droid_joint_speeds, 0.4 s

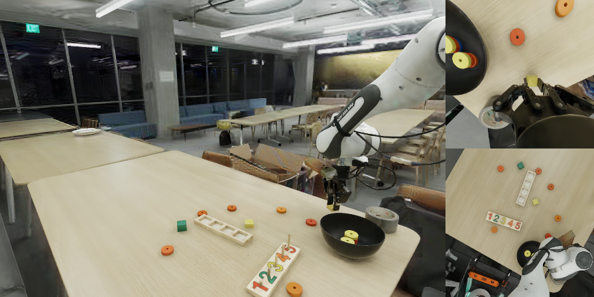R joints -18 20 -14 -120 8 142 86, 500 -312 40, 2 0 -100, 84 -54 2, 30. Camera 198 563 485, 68 -68 -26, -71 -70 -2

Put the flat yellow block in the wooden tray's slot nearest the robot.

[0.00, 0.01, 0.00, 0.01, 0.00, -0.02, 0.00, 0.80]
